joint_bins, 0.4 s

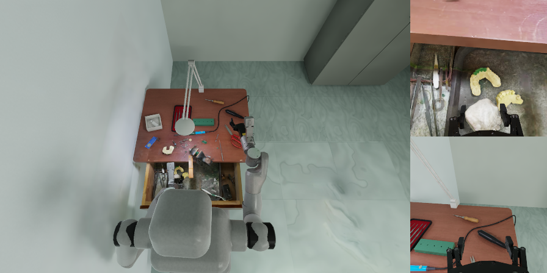R joints 11 8 2 -117 8 52 8, 563 -226 218, 96 15 -25, 16 -99 0, 70. L joints 23 17 28 -122 -48 41 56, 310 148 -94, 58 4 -81, 12 -99 3, 58. Camera 25 -49 1140, 43 1 -90, 1 -100 -1

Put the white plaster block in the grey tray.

128 128 128 128 128 128 128 255 127 131 131 140 133 116 119 65
